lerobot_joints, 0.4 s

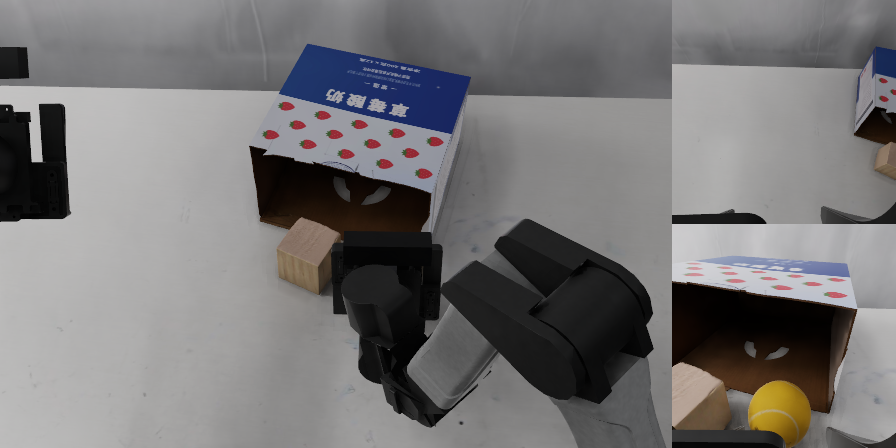R joints 42 125 47 60 44 11, 416 -68 29, 98 -6 -21, -5 -100 3, 71. L joints 0 71 72 -41 -1 0, 338 294 259, 77 1 -64, 1 -100 -1, 74. Camera -232 0 905, 64 -1 -77, -1 -100 0
{"right_j1.pos": 42.3, "right_j2.pos": 124.5, "right_j3.pos": 47.2, "right_j4.pos": 59.7, "right_j5.pos": 44.4, "right_j6.pos": 10.8, "right_grip.pos": 96, "left_j1.pos": -0.5, "left_j2.pos": 71.3, "left_j3.pos": 72.1, "left_j4.pos": -40.7, "left_j5.pos": -0.9, "left_j6.pos": -0.3, "left_grip.pos": 100}

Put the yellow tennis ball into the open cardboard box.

{"right_j1.pos": 44.6, "right_j2.pos": 120.3, "right_j3.pos": 43.0, "right_j4.pos": 60.3, "right_j5.pos": 45.1, "right_j6.pos": 11.4, "right_grip.pos": 96, "left_j1.pos": -0.5, "left_j2.pos": 71.3, "left_j3.pos": 72.1, "left_j4.pos": -40.7, "left_j5.pos": -0.9, "left_j6.pos": -0.3, "left_grip.pos": 100}
